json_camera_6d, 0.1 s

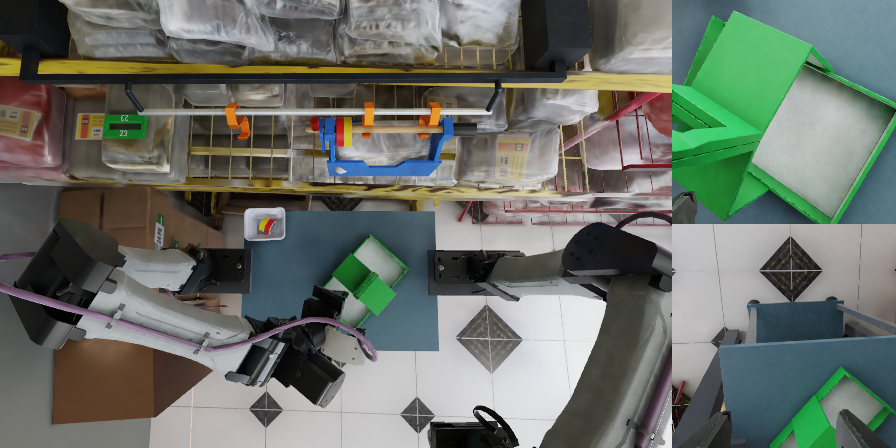R 168 320 501, -10 31 95, -100 -4 -9, 43. L 5 183 670, 51 -10 85, -19 96 22, 85. Camera 775, -2 -13 -99
{"right": {"position": [0.168, 0.320, 0.501], "rotation": [-0.011, 0.950, -0.311, -0.995, -0.041, -0.091], "gripper": 0.043}, "left": {"position": [0.005, 0.183, 0.670], "rotation": [0.839, 0.278, -0.468, -0.193, 0.956, 0.223], "gripper": 0.085}}

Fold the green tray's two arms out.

{"right": {"position": [0.168, 0.320, 0.501], "rotation": [-0.012, 0.951, -0.309, -0.995, -0.041, -0.089], "gripper": 0.044}, "left": {"position": [-0.005, 0.186, 0.685], "rotation": [0.809, 0.537, -0.240, -0.306, 0.732, 0.608], "gripper": 0.086}}
